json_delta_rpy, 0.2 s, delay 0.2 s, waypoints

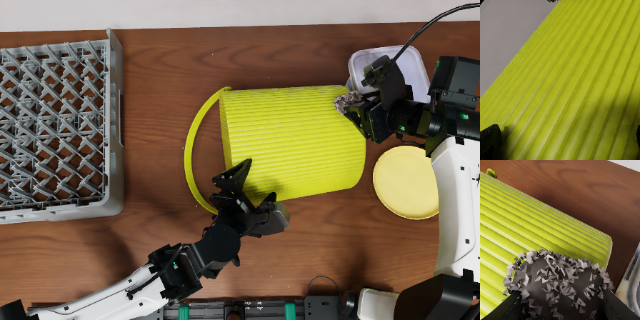R 383 -247 247, 55 49 -68, 58 -81 -12, 44. L 248 -57 211, 81 -54 -24, -53 -50 -68, 90. Camera 66 -15 885, 32 -1 -95, -3 -100 0

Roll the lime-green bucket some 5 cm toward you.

{"right": {"position": {"x": -9.6, "y": 44.2, "z": -0.1}, "rotation": {"roll": -1.8, "pitch": -0.2, "yaw": -0.4}, "grip": 0.41}, "left": {"position": {"x": 0.0, "y": -2.0, "z": -0.9}, "rotation": {"roll": 0.6, "pitch": 0.3, "yaw": 0.0}}}
